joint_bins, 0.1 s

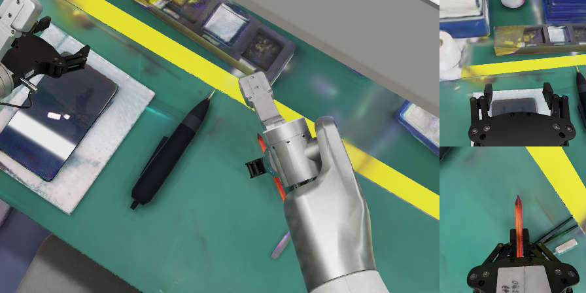R joints 58 34 -79 -78 53 68 12, 465 -141 61, 12 13 -98, 75 -66 0, 7. L joints 7 21 4 -124 -29 61 9, 459 217 204, 79 -13 -60, -16 -99 1, 70. Camera 224 -173 1207, 19 10 -98, 46 -89 0

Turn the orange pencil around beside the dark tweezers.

126 126 132 129 161 128 91 0 128 128 128 128 128 128 128 255
